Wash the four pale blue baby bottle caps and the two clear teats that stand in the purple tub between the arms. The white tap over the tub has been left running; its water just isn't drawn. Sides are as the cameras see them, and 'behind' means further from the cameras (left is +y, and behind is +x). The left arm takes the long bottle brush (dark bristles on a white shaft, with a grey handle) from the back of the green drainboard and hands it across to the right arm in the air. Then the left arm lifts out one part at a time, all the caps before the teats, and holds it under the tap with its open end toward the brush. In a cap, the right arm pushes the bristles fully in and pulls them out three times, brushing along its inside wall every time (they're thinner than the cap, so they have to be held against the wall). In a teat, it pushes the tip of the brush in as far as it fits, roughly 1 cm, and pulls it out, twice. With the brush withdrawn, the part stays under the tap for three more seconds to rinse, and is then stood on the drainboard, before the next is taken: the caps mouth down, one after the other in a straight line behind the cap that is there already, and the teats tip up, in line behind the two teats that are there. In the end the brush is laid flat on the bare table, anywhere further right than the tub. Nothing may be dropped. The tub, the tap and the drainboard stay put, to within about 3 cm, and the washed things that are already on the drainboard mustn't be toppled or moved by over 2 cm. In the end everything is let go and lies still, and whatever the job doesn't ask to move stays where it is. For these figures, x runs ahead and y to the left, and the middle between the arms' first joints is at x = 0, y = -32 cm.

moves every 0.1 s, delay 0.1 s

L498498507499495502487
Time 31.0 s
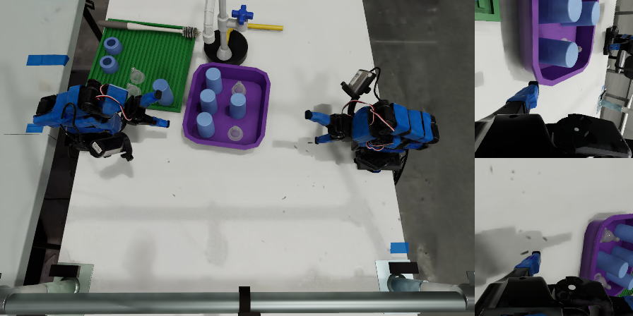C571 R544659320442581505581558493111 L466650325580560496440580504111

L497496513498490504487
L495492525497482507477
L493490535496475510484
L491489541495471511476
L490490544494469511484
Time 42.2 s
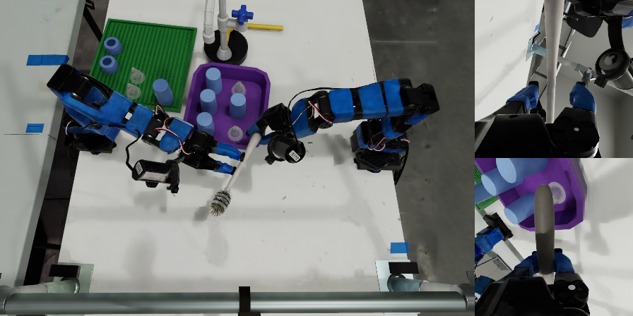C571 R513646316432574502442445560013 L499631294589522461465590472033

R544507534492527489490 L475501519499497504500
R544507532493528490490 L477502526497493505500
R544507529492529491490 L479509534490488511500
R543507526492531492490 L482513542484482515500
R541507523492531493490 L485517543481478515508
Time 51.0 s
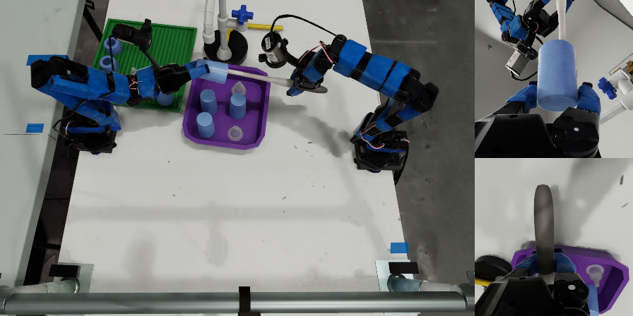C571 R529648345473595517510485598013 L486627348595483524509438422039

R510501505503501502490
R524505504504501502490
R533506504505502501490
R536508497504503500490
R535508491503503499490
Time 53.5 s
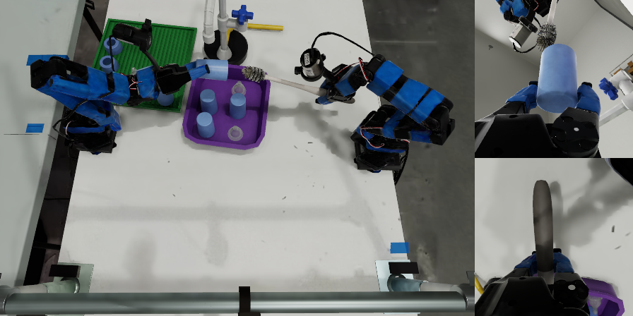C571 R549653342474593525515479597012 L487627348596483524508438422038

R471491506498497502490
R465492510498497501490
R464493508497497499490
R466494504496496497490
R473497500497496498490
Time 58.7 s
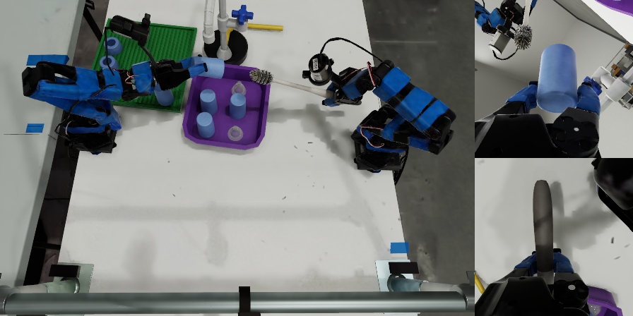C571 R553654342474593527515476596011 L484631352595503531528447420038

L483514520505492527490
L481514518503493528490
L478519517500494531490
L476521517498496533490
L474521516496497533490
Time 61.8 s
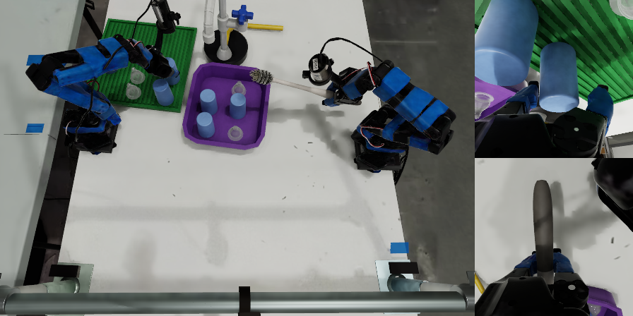C571 R553654342474593527515476596011 L462658368538587532565500424052

L503497503501500499460
L503497503501500498461
L503498502501500499463
L502497502501500499463
L502497501501500499463
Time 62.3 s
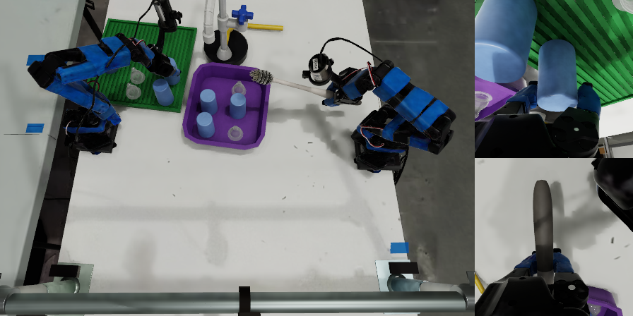C571 R553654342474593527515476596011 L463658369538587532565500424039

L502498501
L502499501
hold
hold
hold
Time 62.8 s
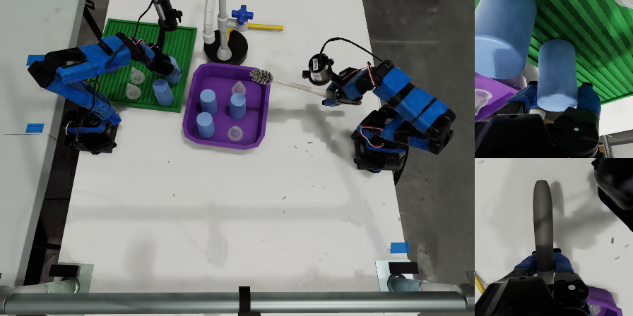C571 R553654342474593527515476596011 L463657369539586533565500424039

L499493499501500499490
L499485499
L505482495503500492490
L512482491505500486490
L517481487506499478490
L523480483507501471490
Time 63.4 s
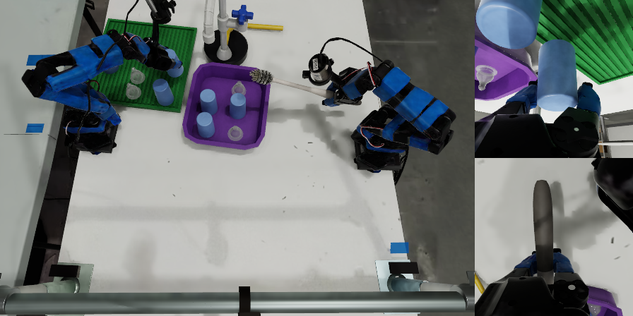C571 R553654342474593527515476596011 L466649368551576540565496425039

L524479481505502468490
L523481479502504467490
L522484478499505468490
L520488477496506471490
L518487477494508472490
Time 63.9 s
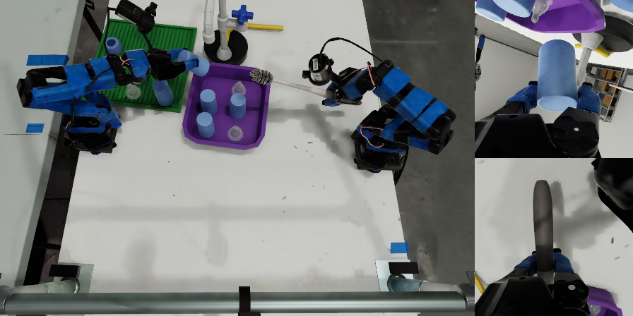C571 R553654342474593527515476596011 L479636359586529541549465421039

L516487477492509473490
R496499498497500499490 L514484479492509474490
R493499496493500496490 L513483481493510476490
R493500496492500495490 L509490486495508484490
R493502495493499495490 L505497490496505492490
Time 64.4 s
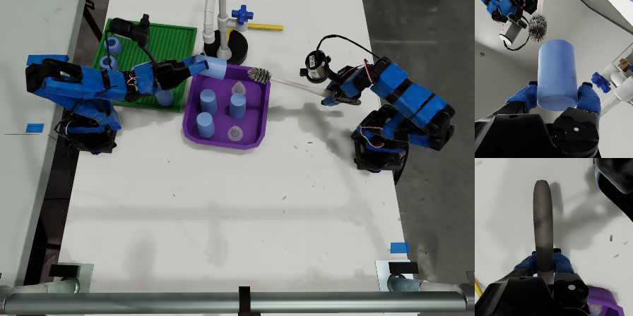C571 R552654342477594523516480597011 L486627350595487527514441421039

R495501496495499497490 L502497494497503496490
R497500498 L501499496498502499490
R498500498 L501500497
R498499498 L501501497
R498500498 L501500498
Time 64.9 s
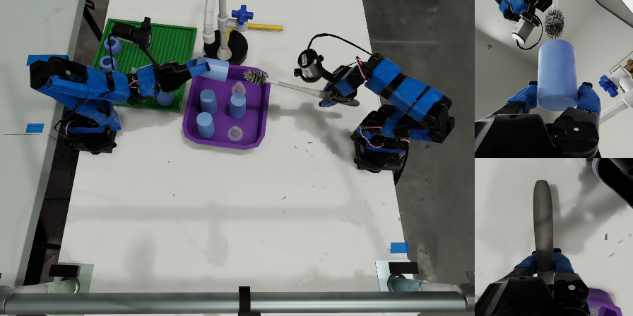C571 R551654341481596519515484598011 L487626348595482525509439422039

R498500498 L501500498
R498499499 L500500498
hold
hold
hold
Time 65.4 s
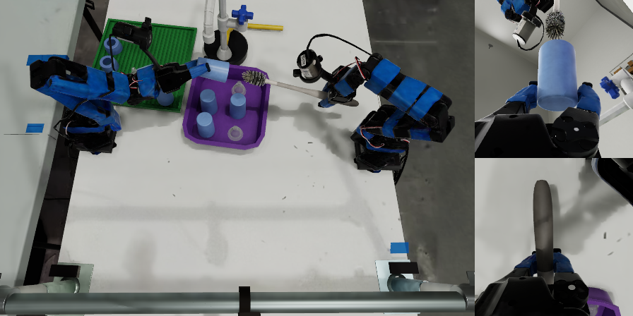C571 R551654341480596518514484598011 L487626348595482524508438422039

hold
R496499500499499499490
R493499499497499498490
R486497501
R480495503499499501490
R476494505499499500490
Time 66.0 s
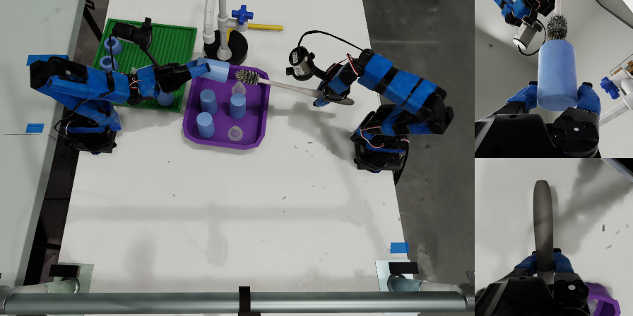C571 R546653341481597515514487598011 L487626348595482524508438422039

R476494505497499498490
R474493508
R472493510
R473494507499500500490
R476494504
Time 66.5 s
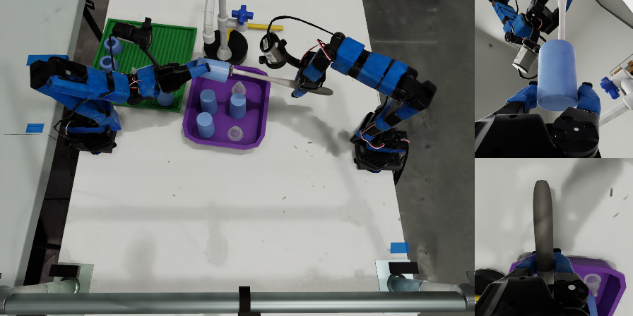C571 R531649345482598511511490599011 L487626348595482524508438422039

R487497503
R496499503
R499500502
R500499502
R500499502
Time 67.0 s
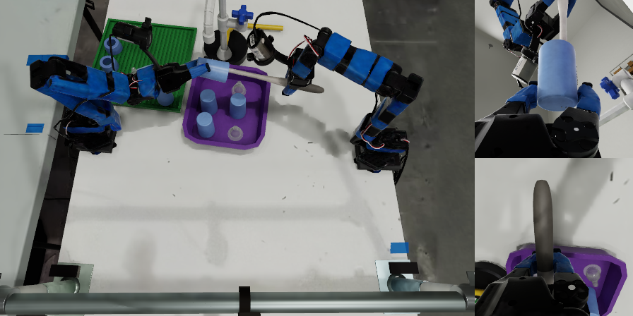C571 R528648345483598510511491599011 L487626348595482524508438422039

R499500502
R499499502
R500499502
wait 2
R509502503
R518503504502500501490
R528506502
R534508500502501499490
R535509494
R533509490
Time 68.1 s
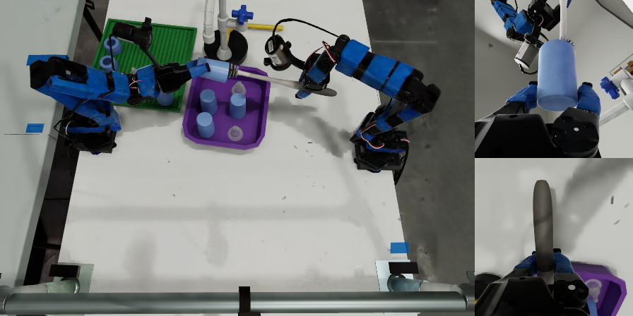C571 R540651344483598513513489599011 L487626348595482524508438422039

R529508489501500499490
R527507490500500498490
R516505495
R507502498
R504502499
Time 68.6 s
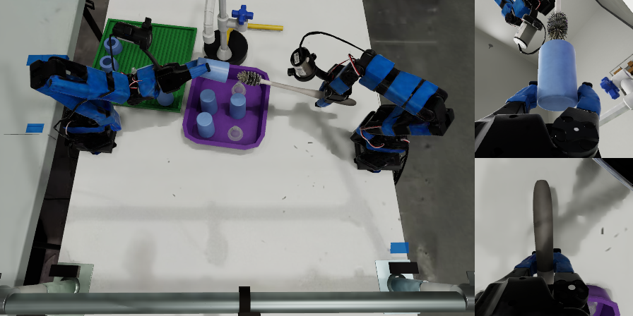C571 R549654340482597515514487598011 L487626348595482524508438422039

R504502499
R504502499
R504502499
R502501499
R502501499
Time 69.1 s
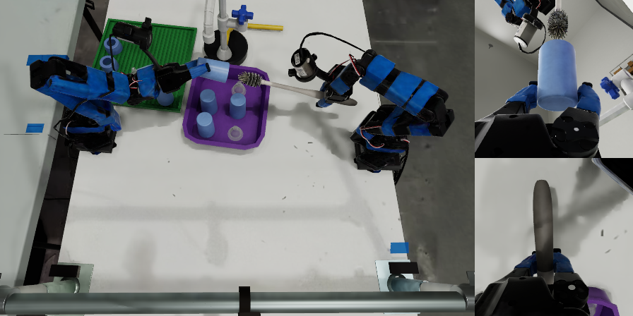C571 R549654340483597515513487598011 L487626348595482524508438422039

hold
hold
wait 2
R499498501
R498495502
R488494501498500500490
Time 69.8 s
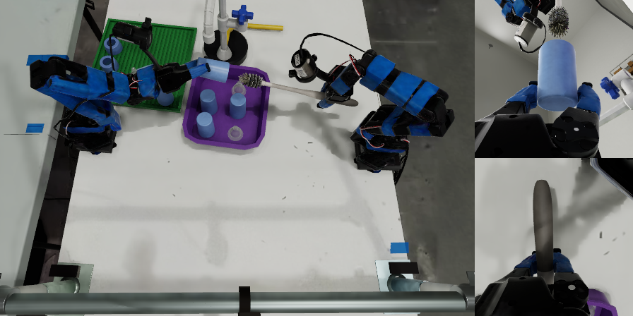C571 R550654340484598514513488598011 L487626348595482524508438422039

R479494501
R474494502
R470493505498498500490
R469492507
R468493508
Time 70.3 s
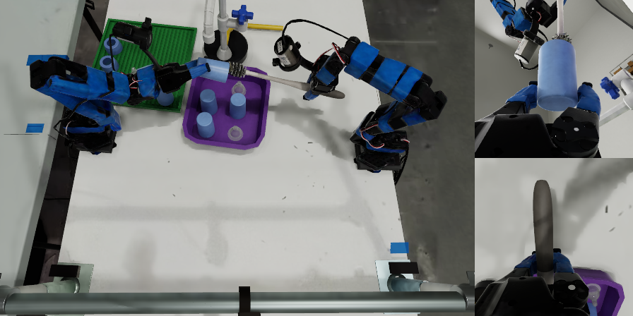C571 R538650343484598511512491599011 L487626348595482524508438422039

R469493506499499501490
R472494503
R483497501
R493499500
R496499500
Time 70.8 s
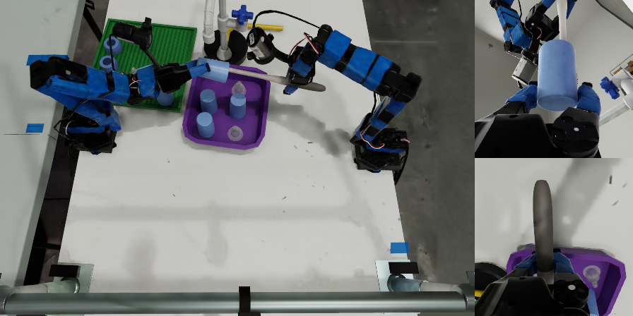C571 R529647345485598509510492599011 L487626348595482524508438422039

R496499500
R496499500
R496499499
R497499500
R498499500
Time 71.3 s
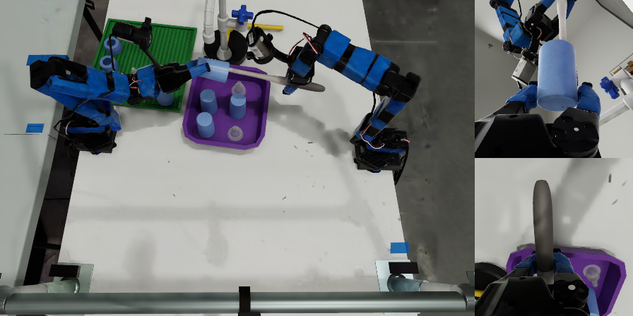C571 R529647345485598509511492599011 L487626348595482524508438422039

hold
hold
R508501503
R517502505502500502490
R528506502502500501490
R534508500502502500490
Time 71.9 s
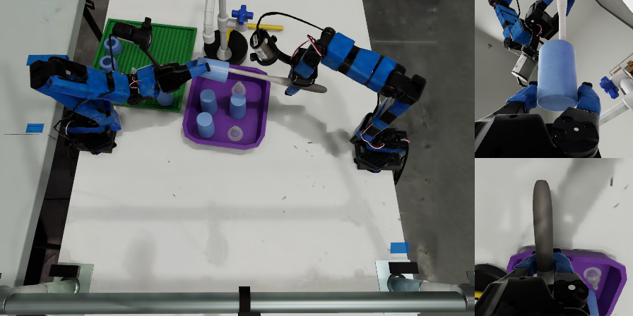C571 R533649345483598511510490599011 L487626348595482524508438422039

R535509494
R534509490
R531508490500500498490
R528508490
R507503494
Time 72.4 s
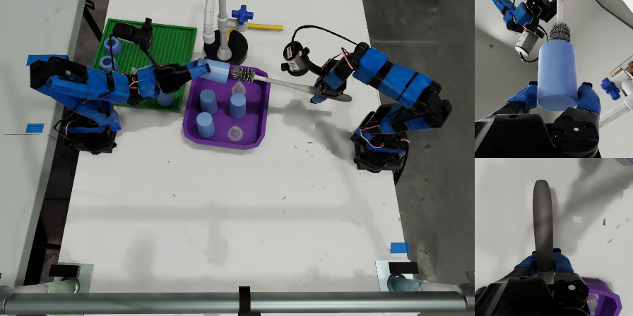C571 R548652341483598514513488598011 L487626347596482524507438422039

R487498498498499499490
R477495502497498498490
R474495503497497497490
R474495505497497497490
R473495508498498498490
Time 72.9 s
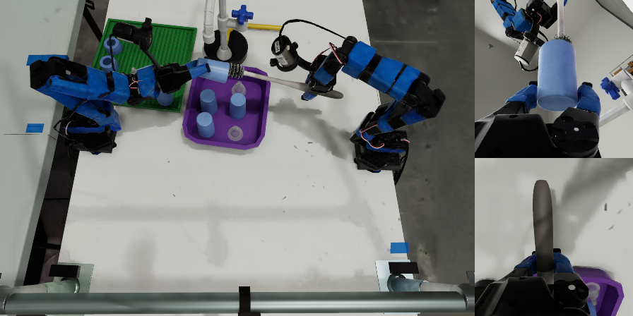C571 R537649344484598511512491599011 L487626348595482524508438422038

R475495506
R477496502
R488499501
R498502500
hold
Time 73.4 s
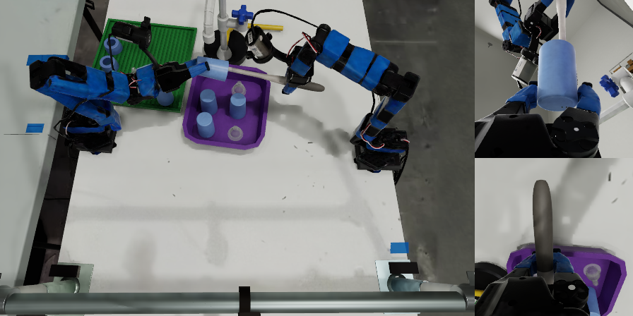C571 R528647345485598509511492599011 L487626348595482525508438422038

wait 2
R509501503501500501490
R518502505503500502490
R528505502
R534507500502502499490
R535508495
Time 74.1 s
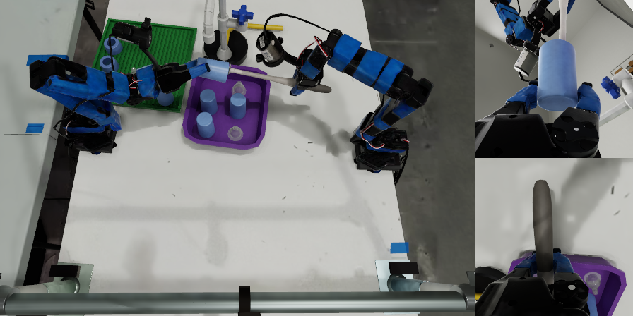C571 R536649345483598512510490599011 L487626348595482524507438422038

R535509490
R530509491501501499490
R525508492
R523507494501499498490
R522507495
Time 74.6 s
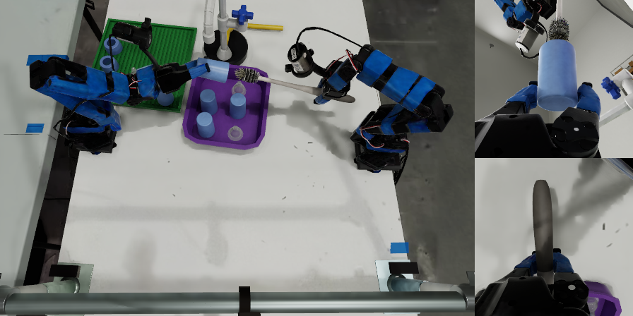C571 R549653341483597515514487598011 L487626348595482524507438422038

R514505496499500497490
R507503498498500497490
R505502498498499498490
R505503497498499497490
R504503497498499497490
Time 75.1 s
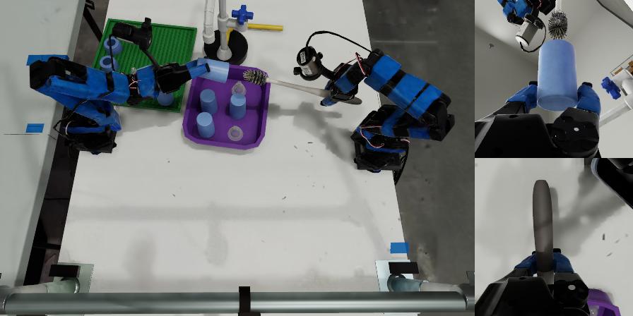C571 R552653341483597516514486598011 L487626348595482524507438422038

R505504497498499497490
R503502499
R502501499
hold
hold
